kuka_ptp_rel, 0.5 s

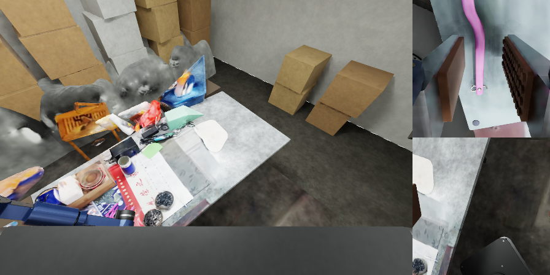R joints 88 -66 -147 87 141 52, 249 -508 739, 57 -1 -82, -51 -79 -34, 75. L joints 68 78 -64 151 -38 -22, 114 305 32, 0 1 -100, 90 43 0, 24. Torso joints 417. Base. Camera 23 1 1049, 63 0 -78, 0 -100 0

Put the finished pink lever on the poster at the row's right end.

L: PTP_REL {A1 0.13, A2 0.89, A3 1.61, A4 -0.20, A5 0.67, A6 0.46}
L: GRIP(24.6)
